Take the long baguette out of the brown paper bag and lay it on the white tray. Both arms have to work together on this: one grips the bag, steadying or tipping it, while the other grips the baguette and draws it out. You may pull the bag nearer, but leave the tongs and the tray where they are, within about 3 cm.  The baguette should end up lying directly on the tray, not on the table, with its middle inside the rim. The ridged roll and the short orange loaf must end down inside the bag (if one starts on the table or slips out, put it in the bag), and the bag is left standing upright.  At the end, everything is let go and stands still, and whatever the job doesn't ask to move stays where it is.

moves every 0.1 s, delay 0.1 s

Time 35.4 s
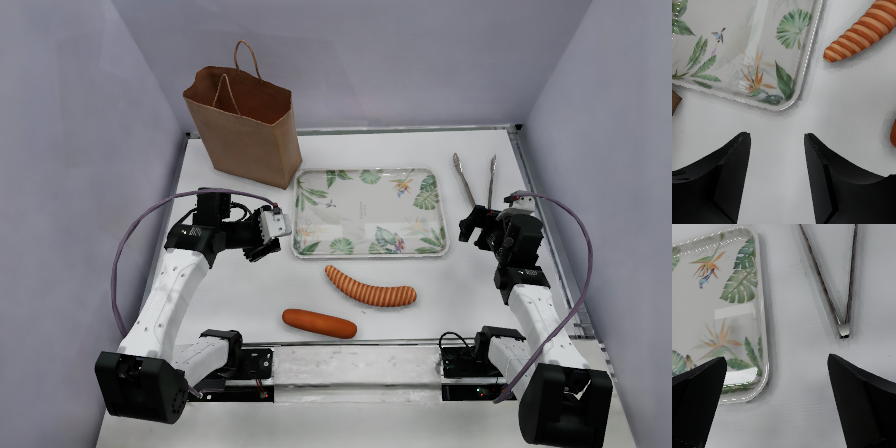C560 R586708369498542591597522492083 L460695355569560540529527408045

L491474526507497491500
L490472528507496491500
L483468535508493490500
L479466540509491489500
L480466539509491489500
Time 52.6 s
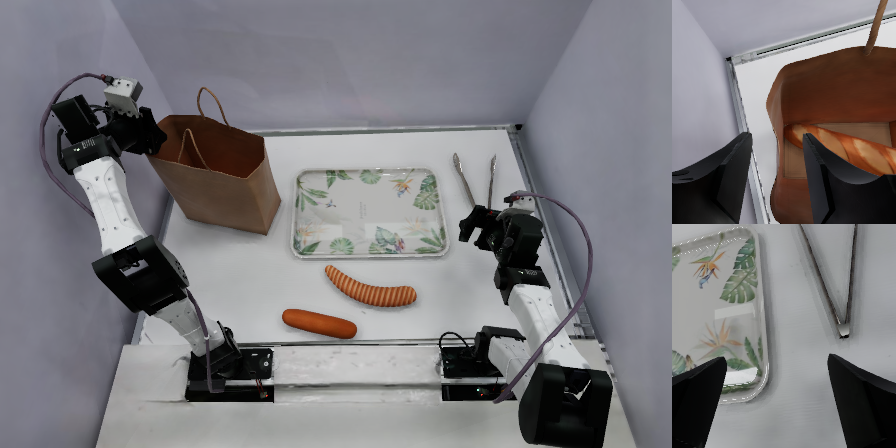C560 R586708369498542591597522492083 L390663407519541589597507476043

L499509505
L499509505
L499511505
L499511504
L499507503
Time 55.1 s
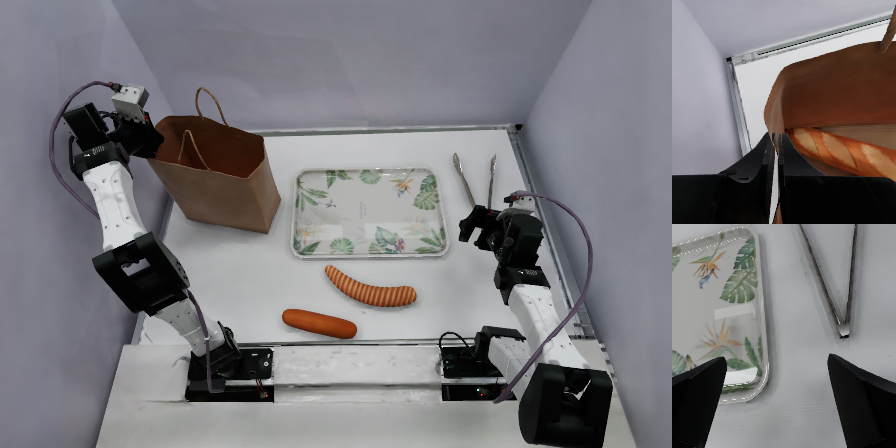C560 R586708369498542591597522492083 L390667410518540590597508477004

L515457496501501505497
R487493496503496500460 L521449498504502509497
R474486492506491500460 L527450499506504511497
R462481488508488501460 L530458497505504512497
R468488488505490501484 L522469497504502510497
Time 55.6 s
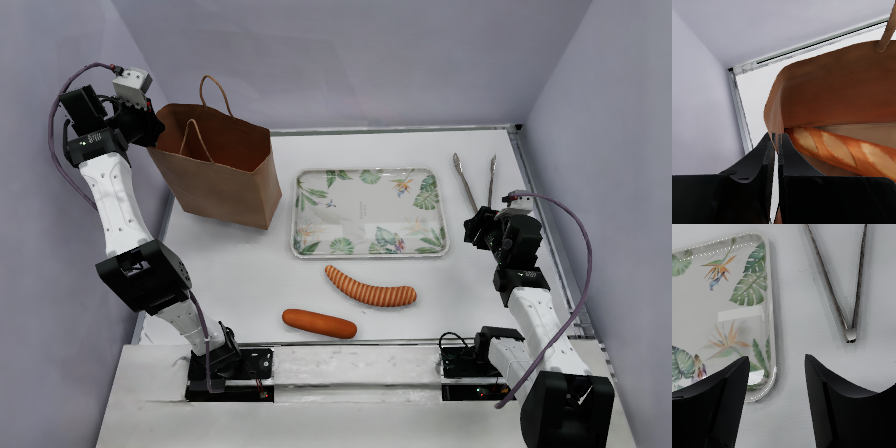C560 R580702369492534594598522501042 L398655408520541589595514472004

R469495486503490501489 L521465496506502512497
R469497486502491501500 L523462496507502513497
R462496483502489501500 L528457496508503515497
R471497486501492501500 L523460497509503513497
R473495487502493501500 L523462494509503514497
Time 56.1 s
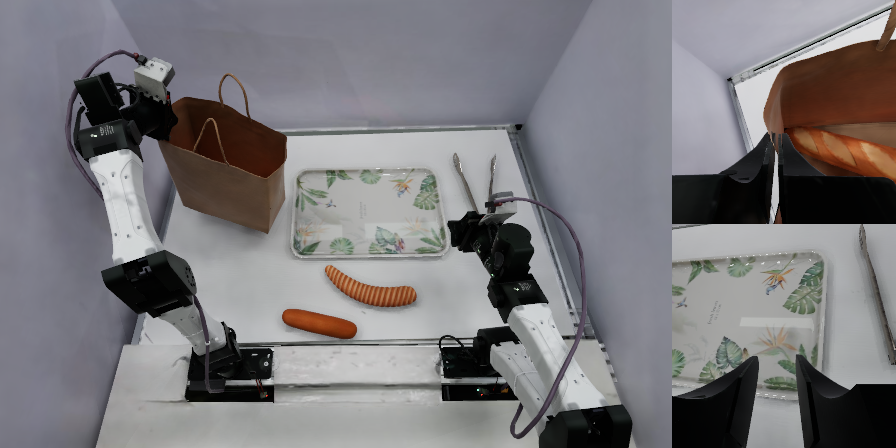C560 R565694364474524594595521521031 L410647407521541589591526467004

R474495489503493500500 L522467491509502514497
R466492487504490500500 L528467491510502516497
R473492489504492500500 L524470494510502513497
R475489490505493500500 L523473492510502513497
R473485491507493501500 L521479492509501513497
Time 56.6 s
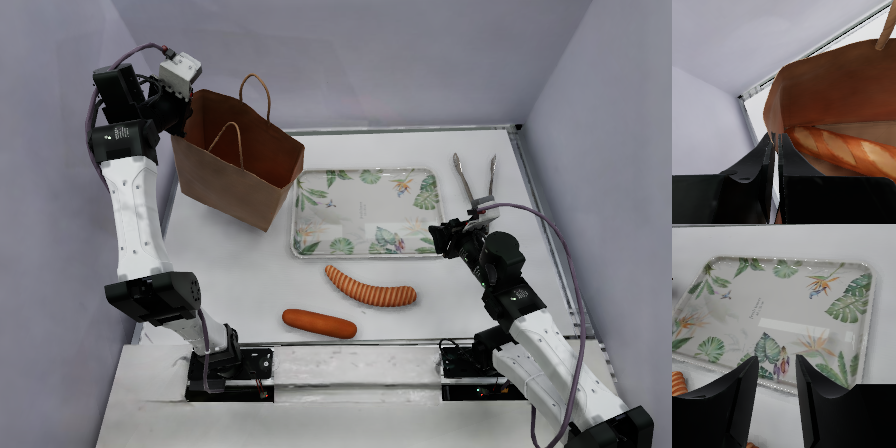C560 R554692359462520590592520534031 L421639401522538590584539463004

R465479489509490501500 L526482492509501515498
R473479493508493501500 L522483496509501512498
R474476495510494501500 L521479495511501513498
R472473496511493501500 L519478494512500513498
R463468493513490502500 L525477493513501515498
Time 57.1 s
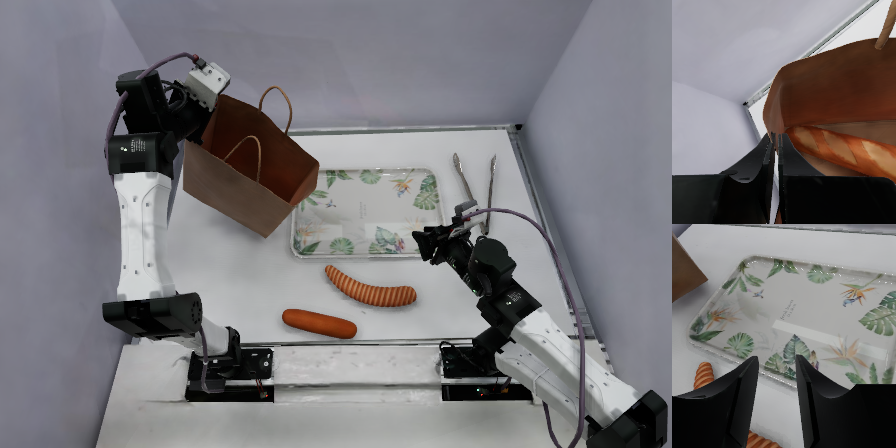C560 R541688354450515585586519548031 L432638396522539590577550460003

R472470496511492502500 L522476497513501512498
R472467496512493502500 L519476496515500512498
R471465495512493503500 L517479495516499512498
R462463492514490503500 L524483491516501514498
R470469494512492502500 L520480495515501511498
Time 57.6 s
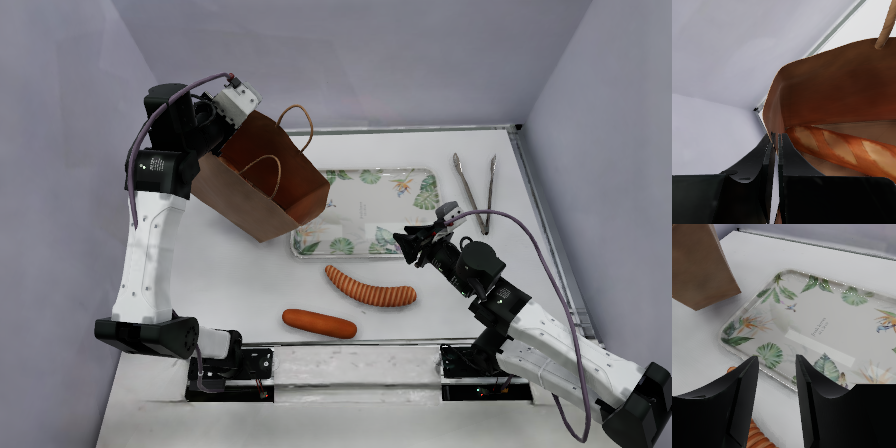C560 R528682350437507577577514562031 L444639388524538589565562456003

R471469495512492503500 L517477494517500511498
R470466494512492503500 L517479494518499510498
R464462491513489504500 L523484490518500512498
R469466492512491503500 L520482493516499509498
R474470493511492503500 L514477497517498507498
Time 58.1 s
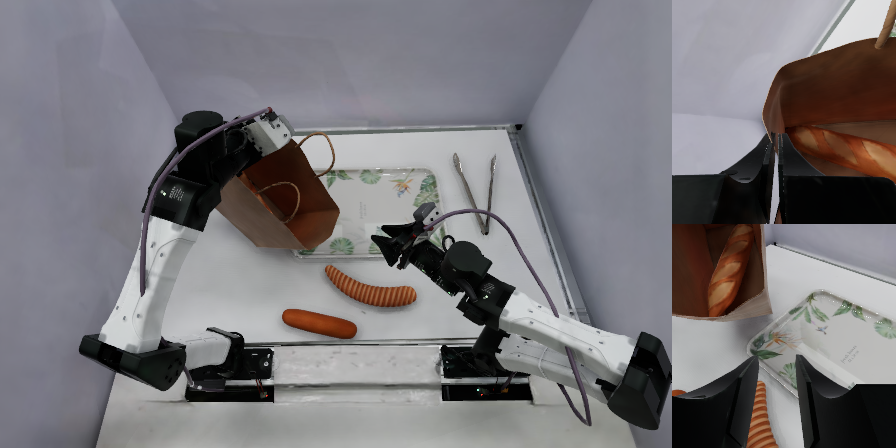C560 R516675347428500569569508572031 L456641380528534590552573456003

R477472493510493504500 L509476500516496506498
R478473493509493504500 L510480501515497505498
R480473493509493504500 L510481500513497504498
R483474493508494504500 L507480502513497503498
R485478494507494503500 L505479503512496502498
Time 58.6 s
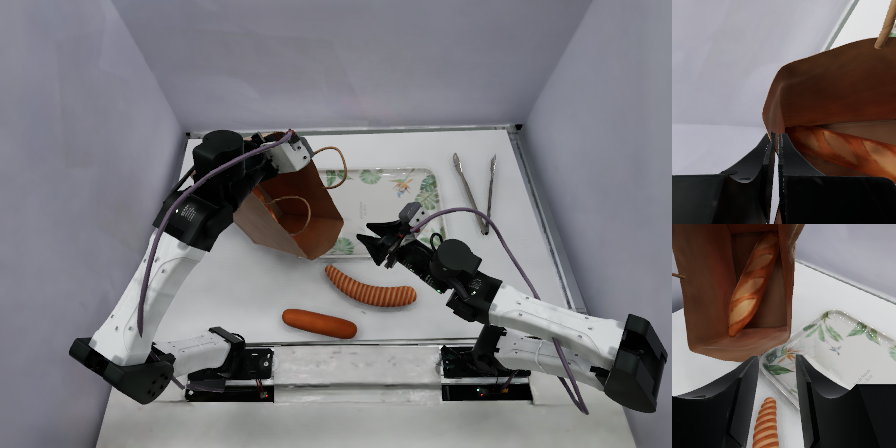C560 R509672346423496564564504577031 L461641376527530591545580461003

R486481494506495502500 L504480504512497501498
R488479494506495503500 L505480504511497501498
R488480494506495503500 L505481504511497501498
R488481494506495503500 L506481503510497501498
R490483495505496503500 L504481505510497500498
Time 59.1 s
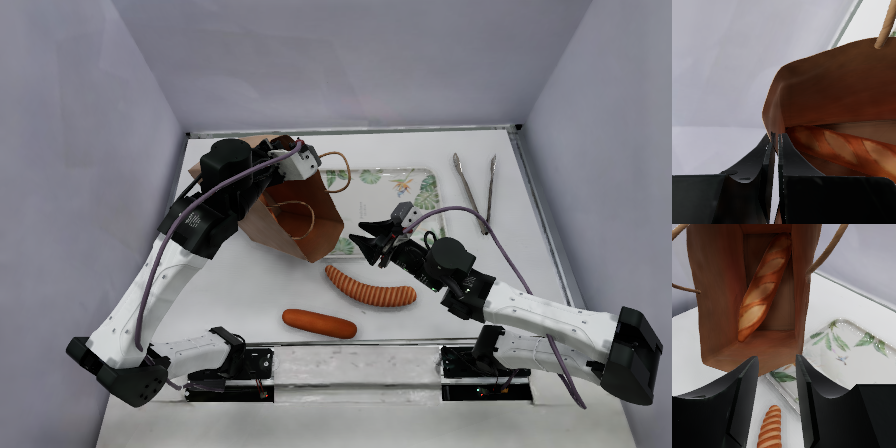C560 R505670345421494561561502579031 L463641374527528592541583463003

R492484495505496503500 L501481506509497499498
R494485496504497503500 L500481507509496498498
R495486496504498503500 L500481507509497498498
R496487497503498502500 L500482507509497498498
R496487497503498502500 L500482507508497498498
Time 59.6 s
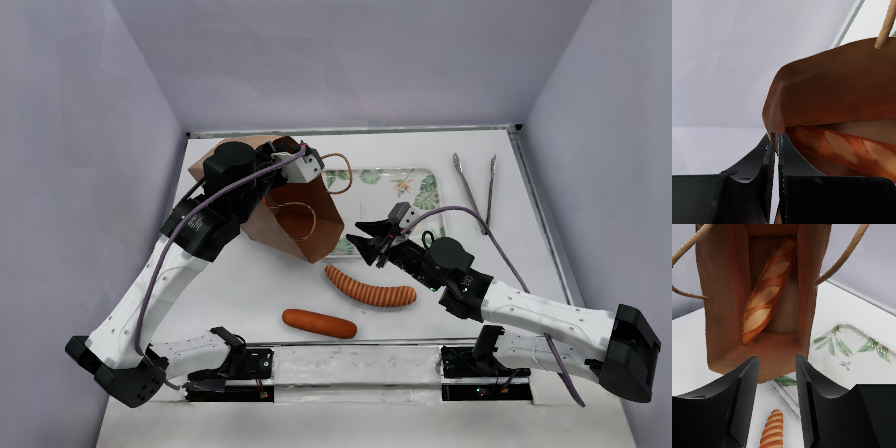C560 R504669344420493559559501580031 L463640374526527593540584464003

R497488498503499502500 L501483507508497497498
R498493498 L501485506506498497498
R499498499 L502489505504499498498
L502494504
L502497503
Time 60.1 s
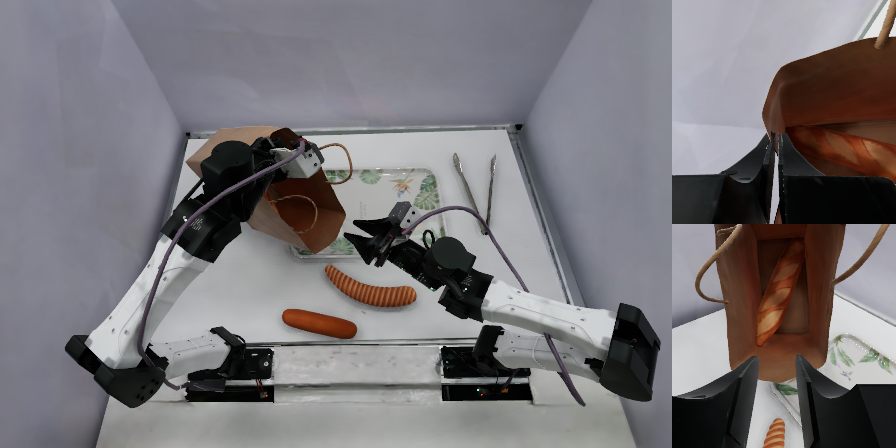C560 R503666344419489558558500581031 L463636375524520595543586471003

L502499502
L501498500
L500496499
L499496498
L500498498
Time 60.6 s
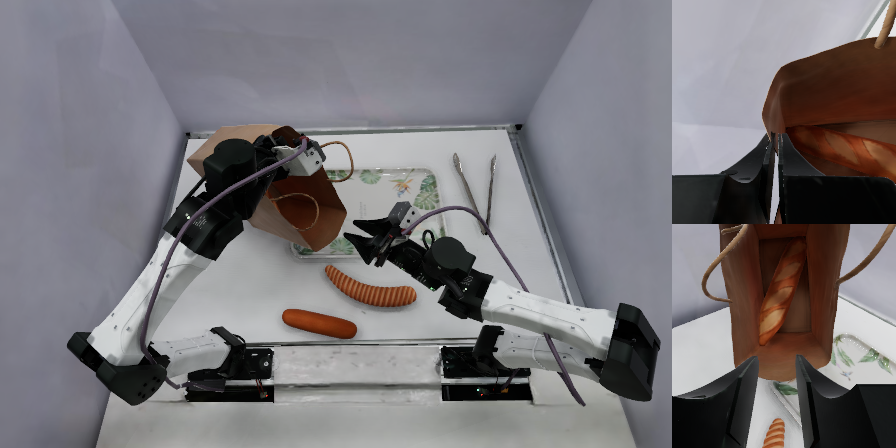C560 R503666344419489558558500581031 L463635376524519595543586471003

L500502499
L500503499
L500503499
L500503499
L499503499
R489507508496500501500 L499503499
R478513516493501501500 L499503499
R473515520491502502500 L499502499
R468516523489501503500
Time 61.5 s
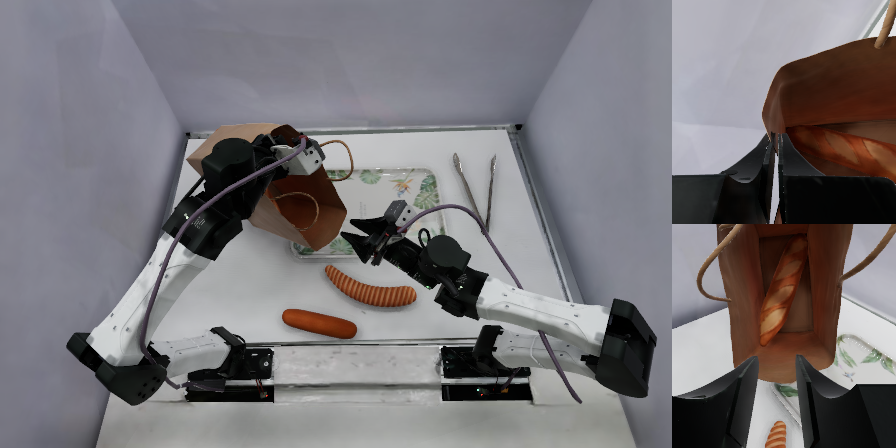C560 R498669346419493558558502581031 L463636376524520595543586471003

R469513522488500505500
R473499520490500508500
R469497519490498507500
R466501518490495505500
R468503515490495504500
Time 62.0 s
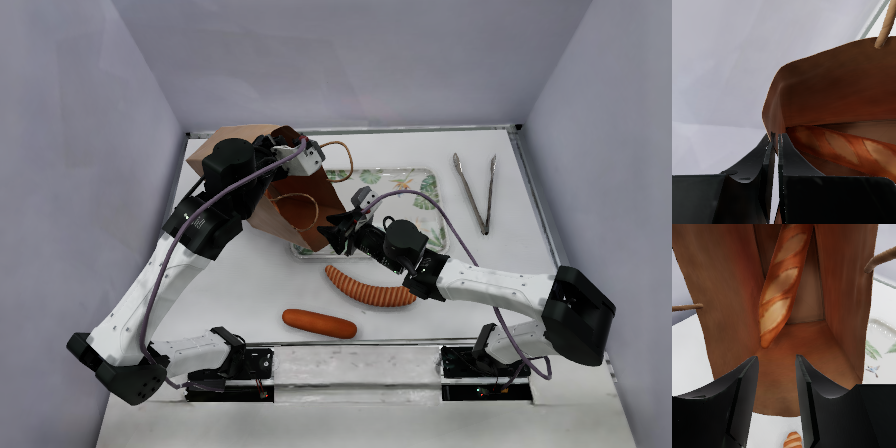C560 R485677355419501558558513581031 L463636376524520595542586471003

R466506516490494501500
R464507515490492498500
R468505513491493497500
R469508517493492493500
R471512519494492489500
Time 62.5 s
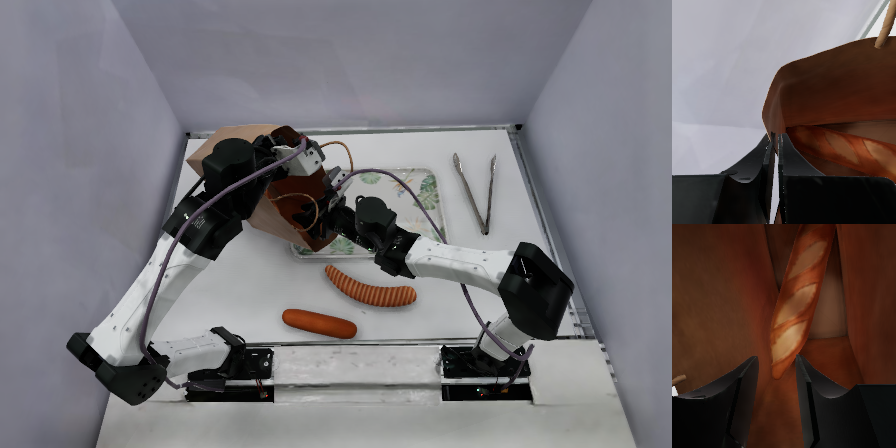C560 R472677362415505552552519584031 L463636376524520595542586471003

R478511516495493490500
R479514518500494487500
R480517517503494485500
R474517523508495485537
R473519527511496485537
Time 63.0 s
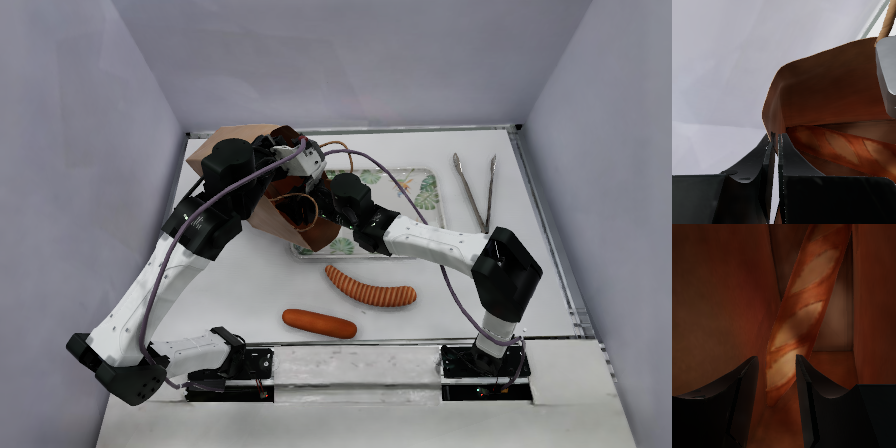C560 R461677371412512546547512587039 L463636376524520595543586471003

R474525528510499487529
R473526528510501489500
R473524527506503493500
R474522527503505495500
R478520527499508498500
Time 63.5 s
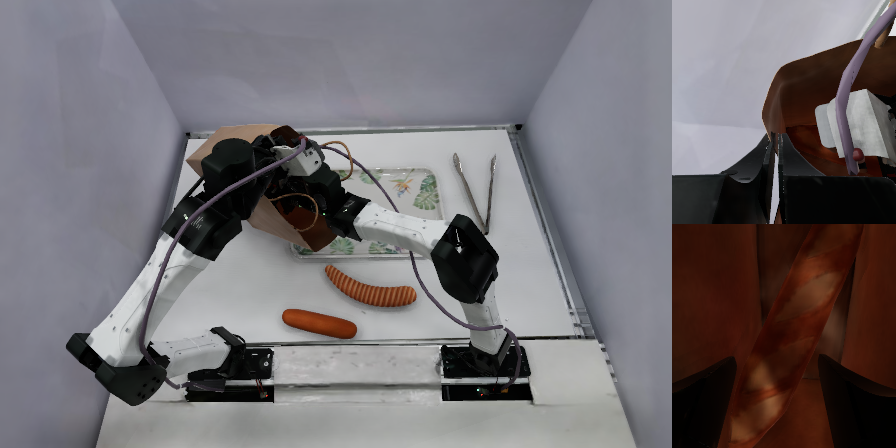C560 R449685381412515546546499589068 L463636376524520595543586471003

R482517524496509500500
R488515516496508501500
R491515512493509502500
R493513509492510503500
R493512510492511504500
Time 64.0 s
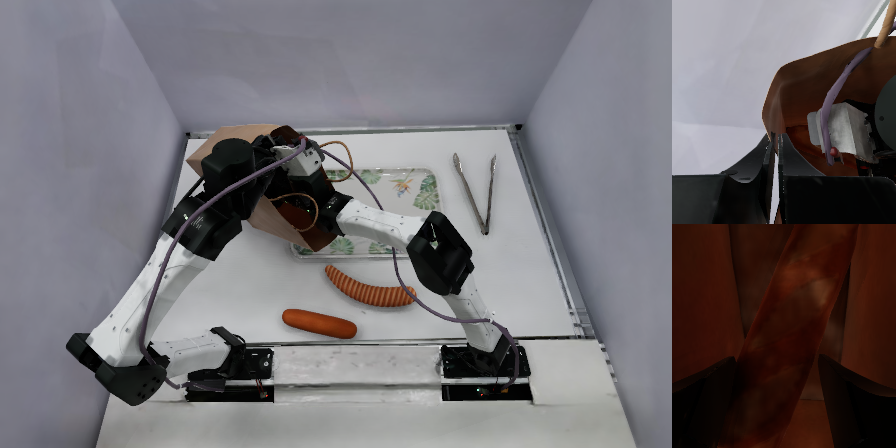C560 R443690388415515551552502585068 L463636376524520595543586471003

R496511508493509503500
R497511508494509503500
R497511508494509503500
R496512509494509503500
R496512509494510503500
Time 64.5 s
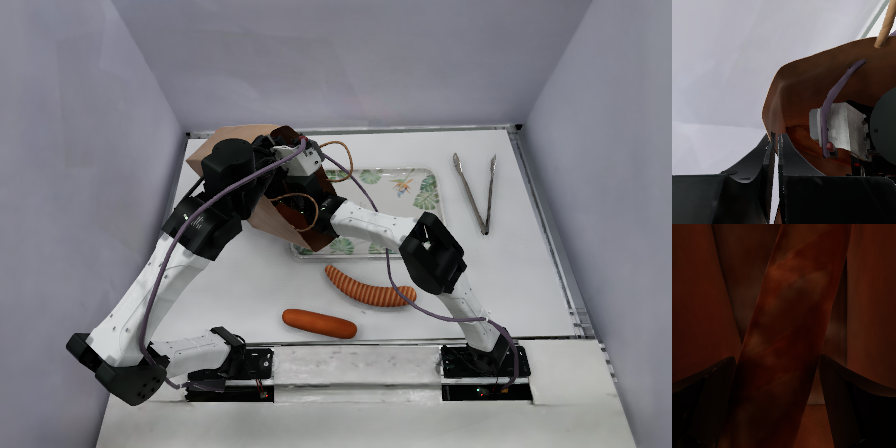C560 R441693390418515556557509582068 L463636376524520595543586471003

R497510510494510504500
R499508508495509503500
R501505507497507502500
R502503506498506501500
R502502505499505501493
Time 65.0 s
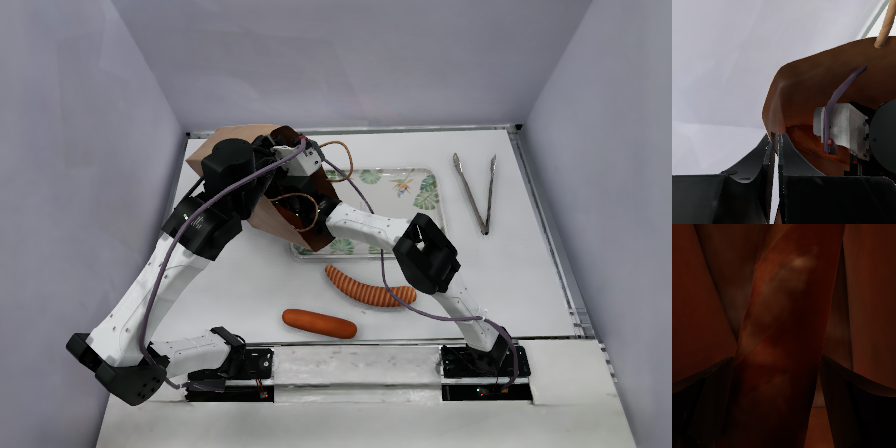C560 R440695391421516559561513578068 L463636376524520595543586471003

R501502505499505501493
R501502505499505501486
R502502505499504500486
R502503504499503500486
R502503503500502500486
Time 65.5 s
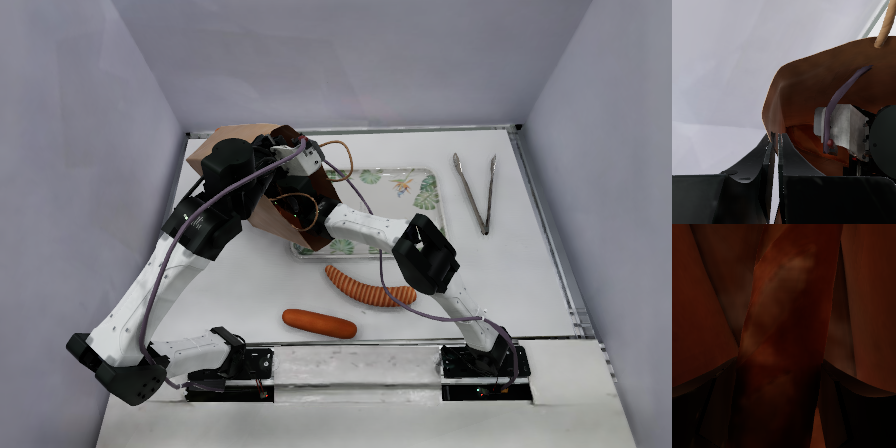C560 R439694391422515561563515576055 L463635376524520595543586471003

R501503501500501499486
R501503501500500499486
R501503501500500499486
R501503500500500499493
R500503499500499499493
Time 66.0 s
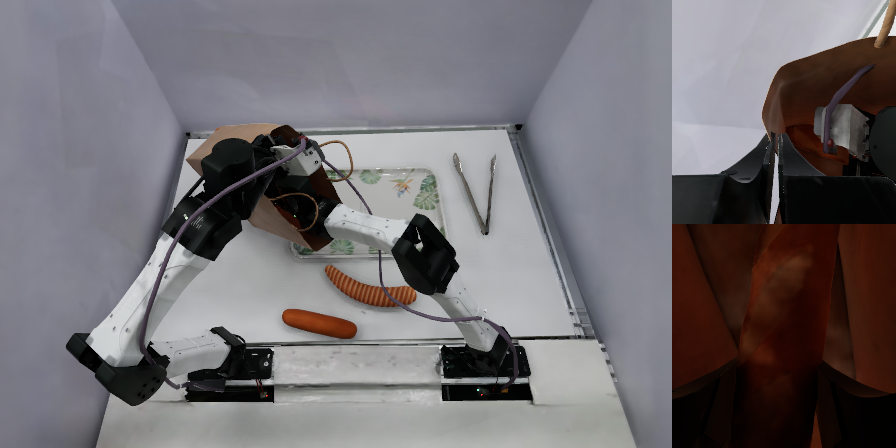C560 R439694391423515562564515576053 L463635376524520595543586471003

R500503499500499499493
R500503499
R500503499
R500503499
R500503499
R500503499
R500503499
R500503499
R500503499
R500503499
R500502499
R500503499
R500502499
R506499495496499496490
R511495490492497492490
R517492485488496488490
R522486481486495485490
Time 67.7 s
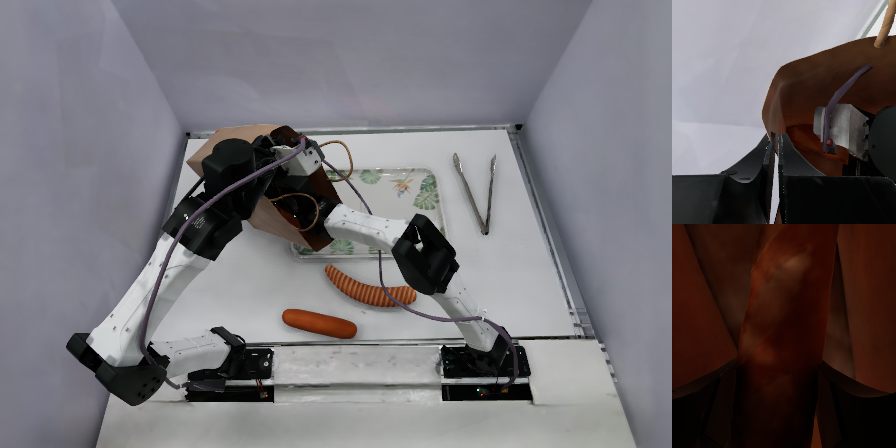C560 R440697390423520560563515576053 L463637376523521595544585471003

R527480477484494485490 L502497500
R530476473484493486490 L502496500
R531475469484493487490 L501494501503501501498
R531475466484492487490 L500494501503500501498
R531476465484491487490 L500494501
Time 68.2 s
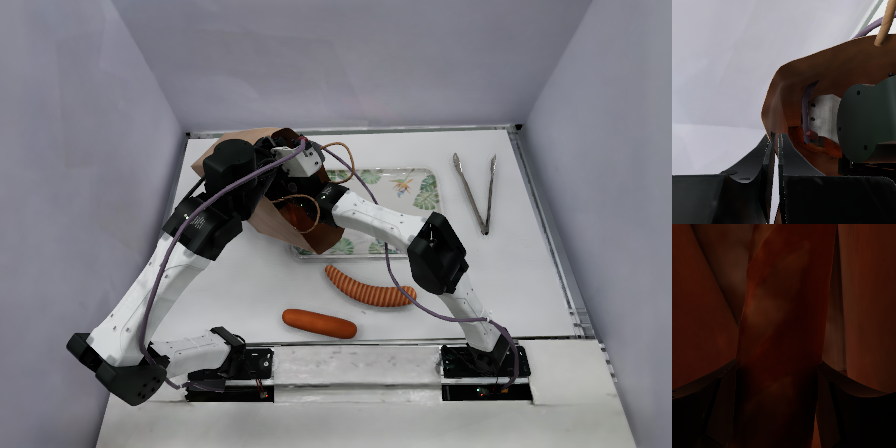C560 R448695385426543551562515577052 L464637375525522594543585469004

R532477465485490487490 L499495501
R534477464486490487490 L498495501
R536477462486490487490 L498496501
R539476461486490487490 L497498501
R541474460486490487490 L497499500
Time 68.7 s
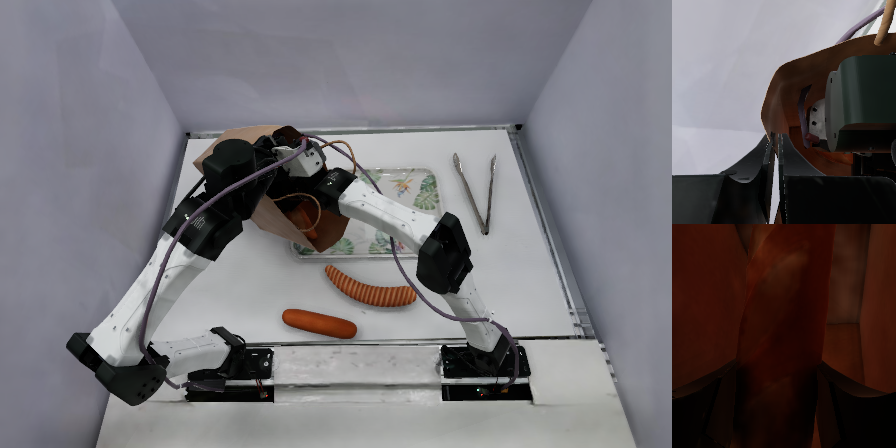C560 R456696377430562536557517581052 L465636376526520594542585470004

R543472459486492488490 L496500500
R543470457487493489490 L497501500
R543469456488495490490 L497501500
R542466456489496491490 L498501500
R540463458492499495490 L498501500
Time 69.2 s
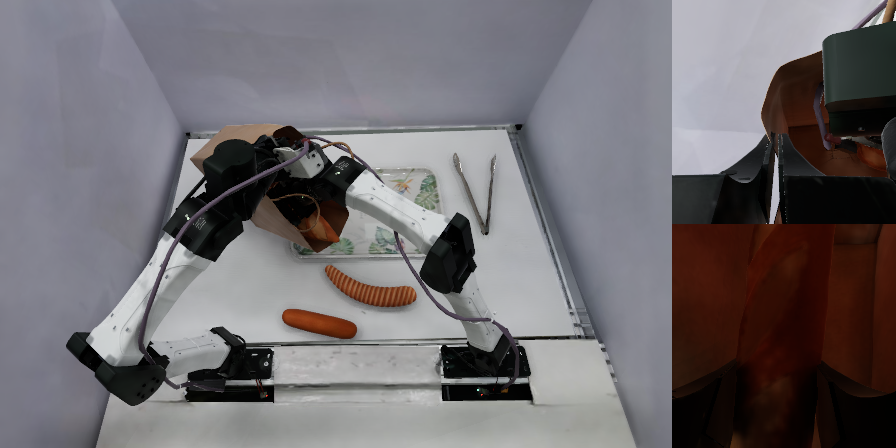C560 R469696367441578520554520582051 L465636376527520594541586471004

R538462458493502497490 L498501500
R534463461498506503490
R530466465501510508490
R525471469504514512490 L501502500
R517471473506515514490
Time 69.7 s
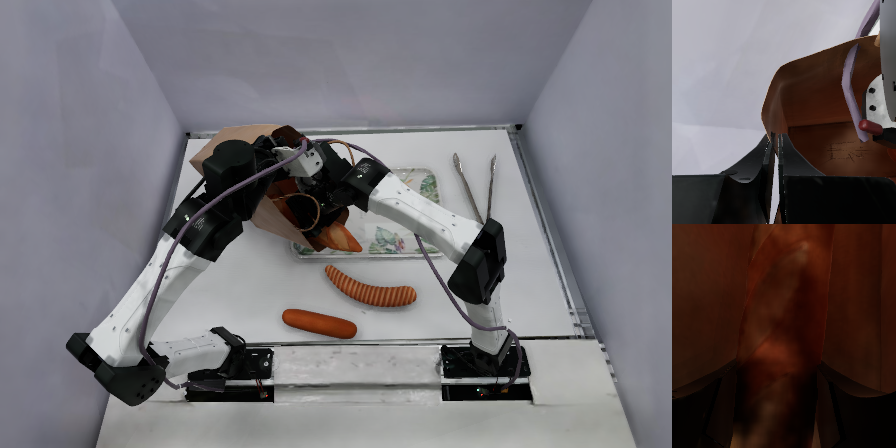C560 R482691357443579522559521578051 L464636375525520595543585471004

R514473478506516516490
R515477482505516516490 L501498501
R517479487505517517490 L501498501
R519478489505517517490 L501498500
R526476487507514515490 L501498501
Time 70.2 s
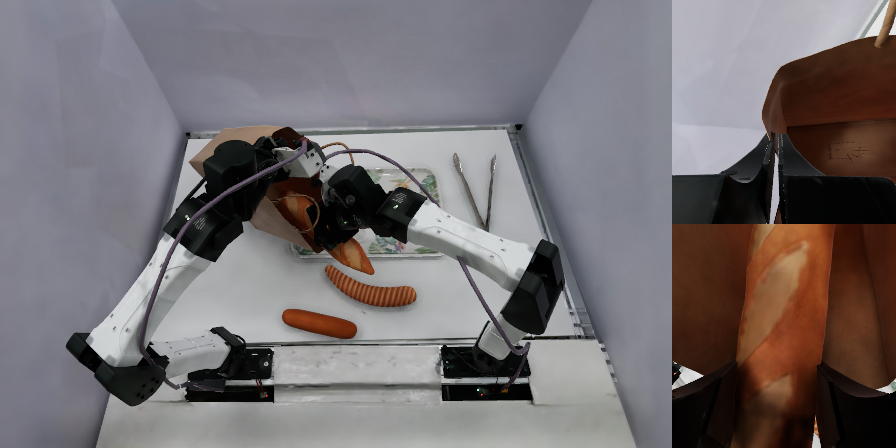C560 R489687350435567536566525571051 L464636375525520595543585470003

R534475486508512513490 L500498501
R542473485510508508490 L500498501
R546474484511504504490
R535473488511502503490
R534471488512498501490 L502503498
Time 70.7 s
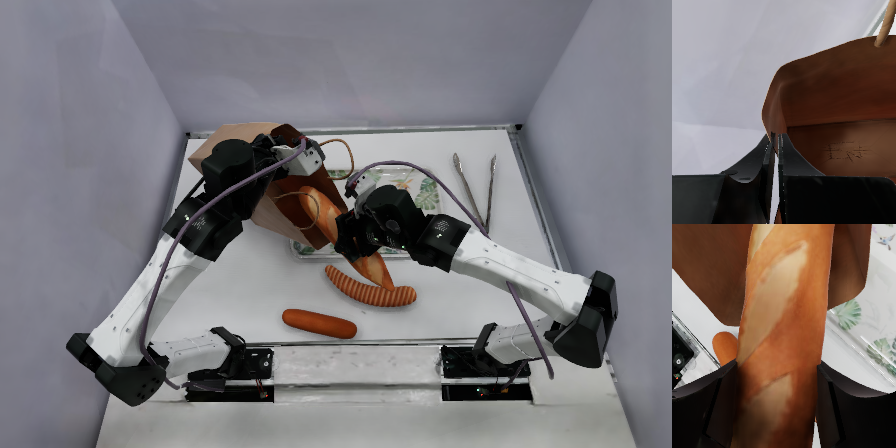C560 R502681344432557546567523570051 L463635376524518595543586473003

R536472486512496498490 L502503498
R535478486510496497490 L502503498
R539477483510495496490 L502503498
R541478481509495495490 L502503498
R541479480509495494490 L502503499
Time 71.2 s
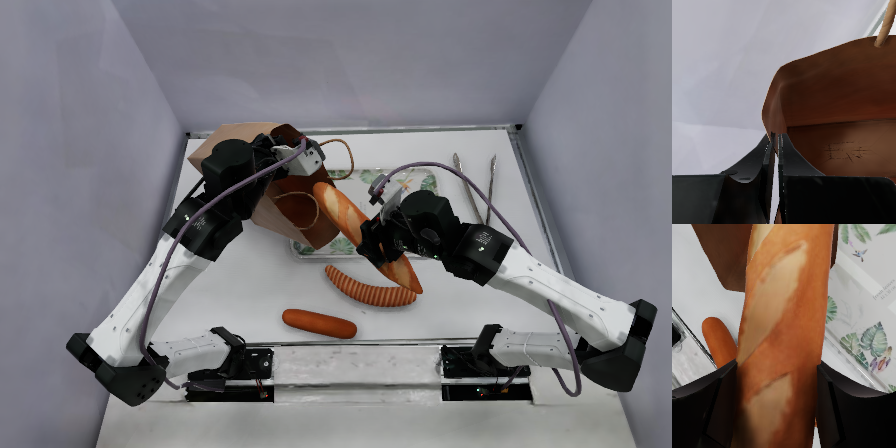C560 R513673340431553549563511576051 L463635376524518595543586472003

R544485491506497493490 L501503499
R546488503504499492490 L500502499
R537490508502500494490
R529493514500500495490
R522496517498499496490
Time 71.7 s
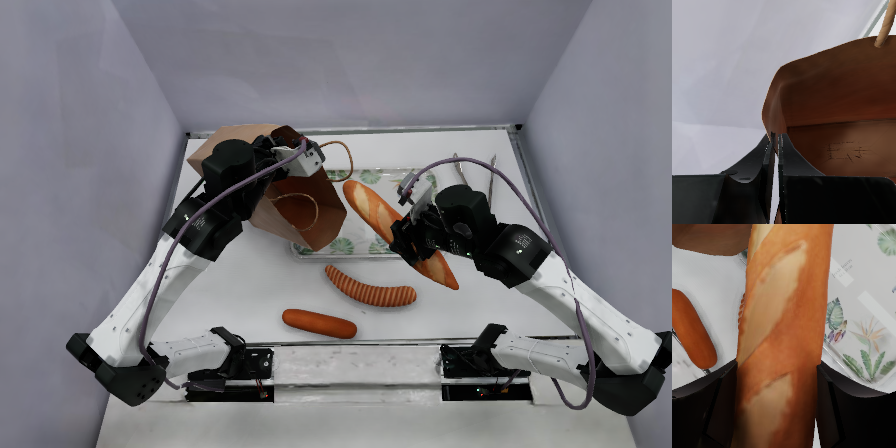C560 R529673342439559553566501575051 L463636376524520595542586471003

R522499525496500497490
R516495519
R512499519498498499490
R511500519498498499490
R514498524499499499490
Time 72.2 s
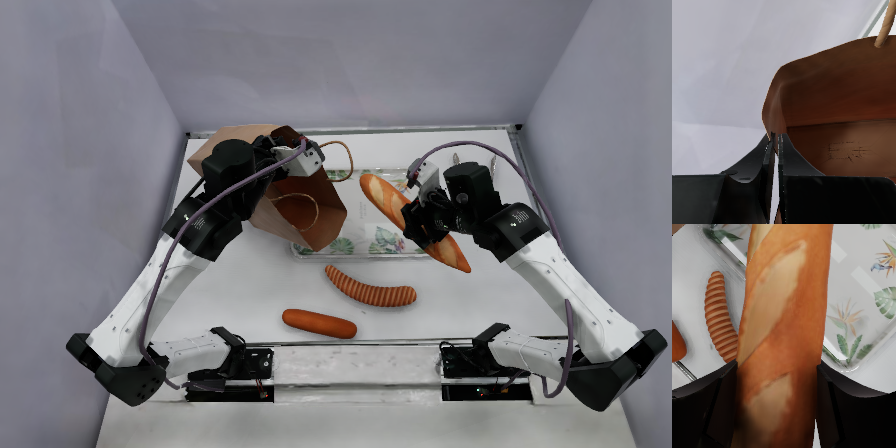C560 R537679353445567550568501574051 L463636376524520595543586471003

R513503531499501499490
R508508530499500499490
R503508527500499500490
R497508530503499501490
R493509532505499503490
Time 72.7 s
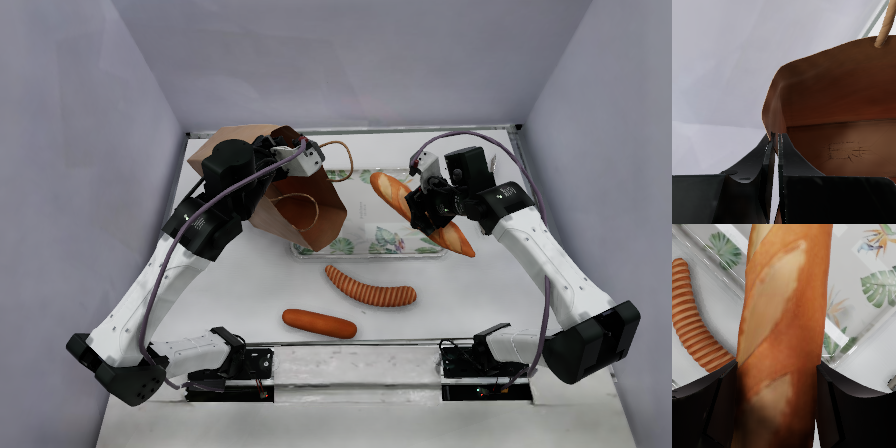C560 R544689364453575546571502571051 L463636376524520595543586471003

R489511533506499504490
R487517533505499504490
R485522532505499504490
R483523532505499505490
R486512524505500505490
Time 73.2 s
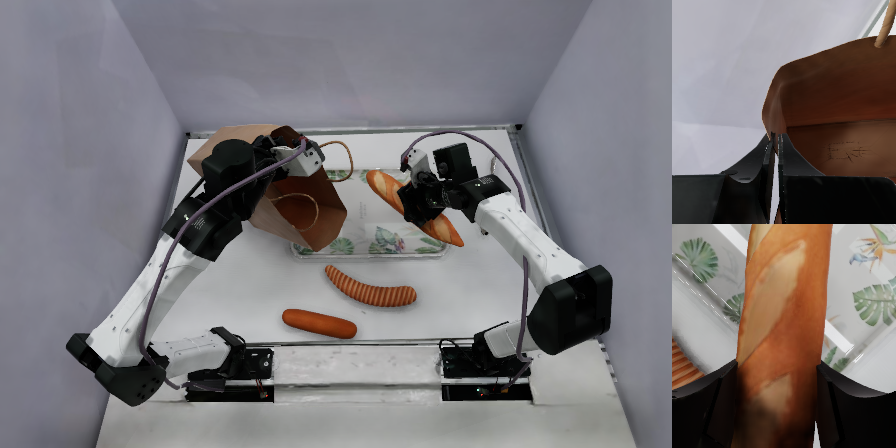C560 R541701375453576545570501571051 L463636376524520595543586471003

R485510525506500505490
R484510527507500505490
R482517531506500505490
R485514524504500505490
R486515525504500505490
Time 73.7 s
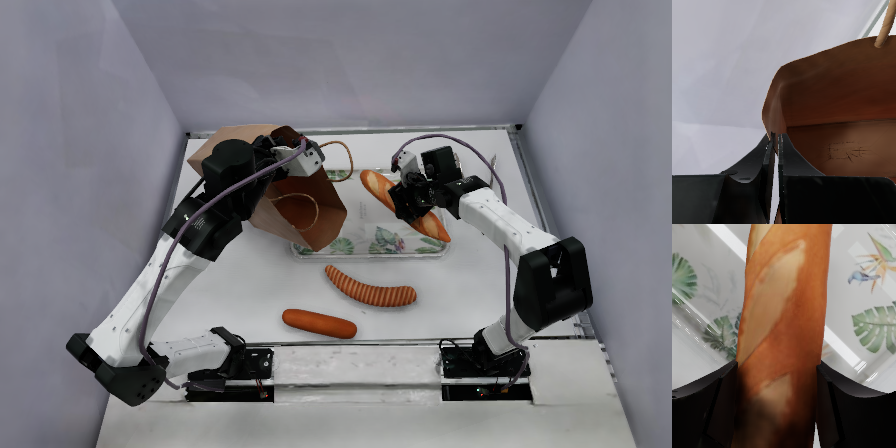C560 R538712384453576545570501571051 L463636376524520595543586471003

R485513526505500505490
R482517531506500505490
R484512524505500505490
R484511525505500505490
R484507527507500505490
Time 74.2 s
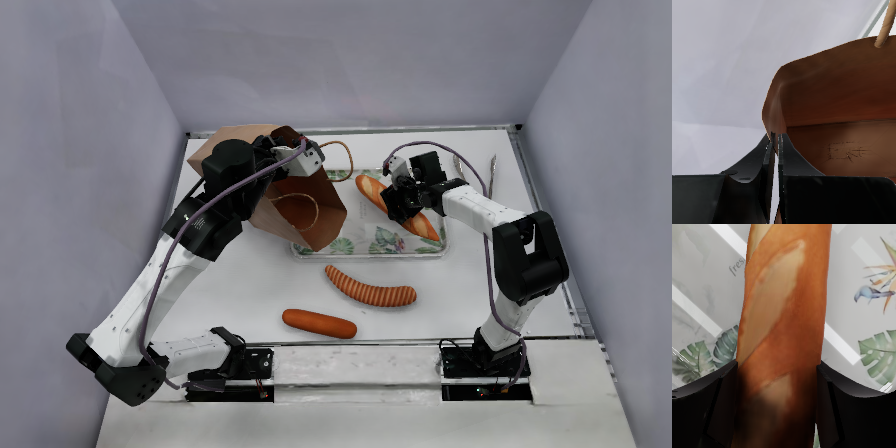C560 R535725390453577544570501571050 L463636376524520595543586471003

R483509529507500506490
R485505524506500505490
R487499520506500505490
R487492518508500506490
R488494515507500506490
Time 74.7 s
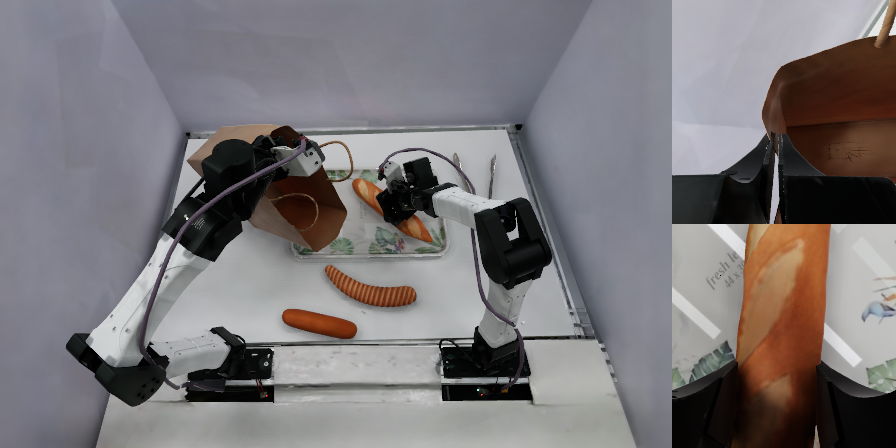C560 R534734395453576545570501571050 L463636376524520595543586471003

R489498512506500505490
R491499509504500505490
R492500505503500504490
R494501503502500504490
R494503500501500503490
